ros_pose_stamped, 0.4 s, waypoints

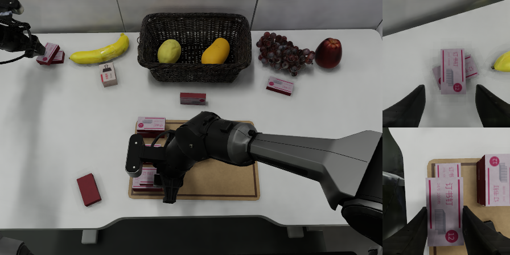R 199 69 85, -1 38 -92, 100 0 -1, 36. L 556 433 82, 46 -14 -87, -29 -96 -1, 53. Camera 2 -2 699, 45 1 -89, 1 -100 -1
right_pose: {position: {x: 0.1993, y: 0.0694, z: 0.0846}, orientation: {x: -0.696, y: -0.691, z: -0.133, w: 0.143}}
right_gripper: {position: 0.0360}
left_pose: {position: {x: 0.5564, y: 0.4331, z: 0.0819}, orientation: {x: 0.958, y: -0.143, z: 0.248, w: 0.034}}
left_gripper: {position: 0.0530}

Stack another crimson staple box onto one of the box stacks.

right_pose: {position: {x: 0.2034, y: 0.0683, z: 0.0863}, orientation: {x: -0.695, y: -0.692, z: -0.138, w: 0.140}}
right_gripper: {position: 0.0243}
left_pose: {position: {x: 0.5603, y: 0.4298, z: 0.0867}, orientation: {x: 0.955, y: -0.146, z: 0.256, w: 0.036}}
left_gripper: {position: 0.0524}
